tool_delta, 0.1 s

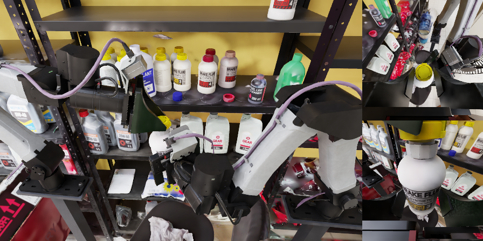R -42 422 421, -48 -4 88, 88 -8 48, 74. L -51 304 420, 96 24 11, 12 -5 -99, 47. Camera 460, -1 59 81, 100 1 0

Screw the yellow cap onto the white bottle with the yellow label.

R498500500501500499459 L477496507501496500494
